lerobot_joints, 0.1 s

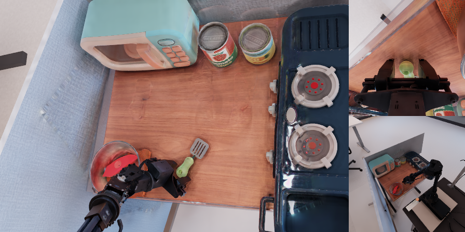R joints 22 6 51 -45 30 102, 243 35 18, 30 -27 -91, 67 75 0, 39. Camera 148 -256 740, 27 38 -88, 10 -92 -37
{"j1.pos": 22.5, "j2.pos": 5.7, "j3.pos": 50.6, "j4.pos": -45.1, "j5.pos": 29.7, "j6.pos": 102.0, "grip.pos": 70}

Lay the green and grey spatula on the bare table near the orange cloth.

{"j1.pos": 21.5, "j2.pos": -0.9, "j3.pos": 48.8, "j4.pos": -34.7, "j5.pos": 35.8, "j6.pos": 89.4, "grip.pos": 100}
